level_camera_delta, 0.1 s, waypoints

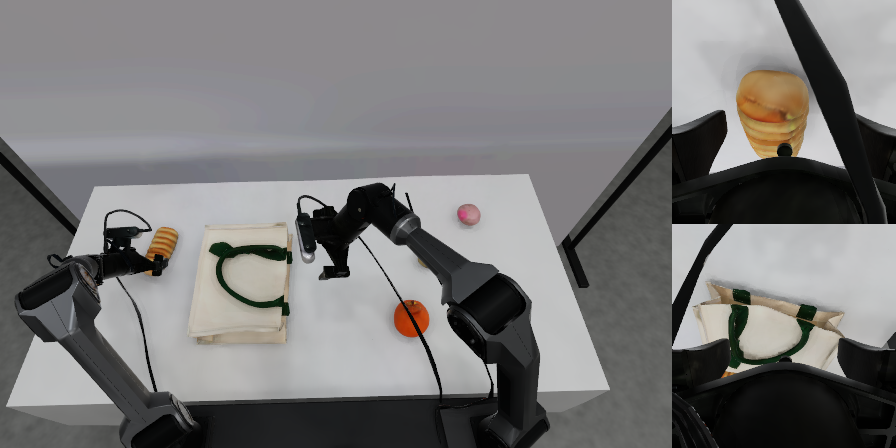R -52 753 441, -43 90 8, 18 17 -97, 98. L -533 951 543, 8 82 56, -99 -1 15, 98. Camera 994, -2 82 57, 100 2 0

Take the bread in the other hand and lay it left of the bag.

R500500500500501499501 L504475486499501498501
